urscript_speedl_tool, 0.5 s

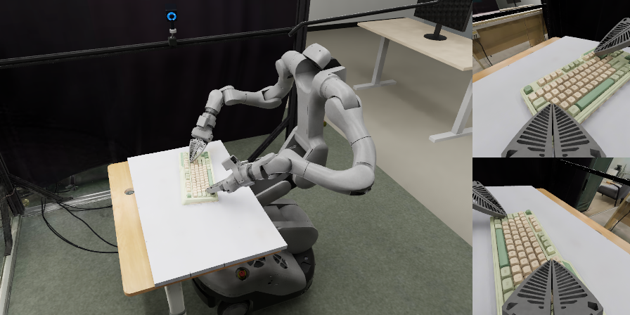R -212 996 1436, -34 62 -71, -94 -17 30, 0. L -117 1011 1229, -74 60 29, 43 11 89, 0. Camera 1074, 0 56 83, 100 0 0

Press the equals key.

speedl(in_tool([0.000, 0.000, -0.002, 0.00, 0.00, 0.00]), a=5) # right
rq_move(255) # right
speedl(in_tool([0.013, -0.003, -0.005, 0.00, 0.00, 0.00]), a=5) # left
rq_move(255) # left
